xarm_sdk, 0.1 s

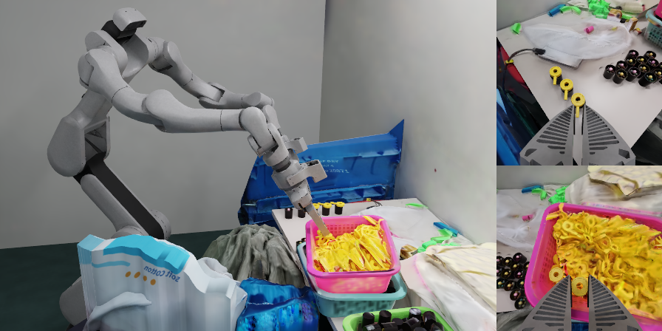R 772 -205 168, 48 22 -85, 42 -91 1, 29. L 610 229 88, 55 -10 -83, -16 -99 1, 14. Camera 1068 -1665 907, -32 88 -34, 94 34 0
right.set_servo_cartesian([772.1, -204.7, 167.5, 179.5, -31.8, 25.4])
right.set_gripper_position(205)
left.set_servo_cartesian([609.6, 229.4, 87.7, 179.3, -33.9, -8.9])
left.set_gripper_position(97)

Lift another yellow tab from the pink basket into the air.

right.set_servo_cartesian([757.8, -181.7, 186.8, 179.7, -31.4, 23.3])
right.set_gripper_position(154)
left.set_servo_cartesian([589.4, 234.4, 116.5, 180.0, -33.2, -9.7])
left.set_gripper_position(106)
